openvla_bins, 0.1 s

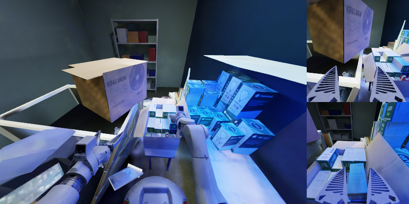R 184 111 773, 5 -4 100, 100 5 -5, 73. L -235 173 494, 0 -27 96, 100 3 1, 119. Base. Camera 716, 0 -81 -58

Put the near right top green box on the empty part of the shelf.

129 130 136 127 130 129 154 128 128 128 128 128 128 253 128 128 128
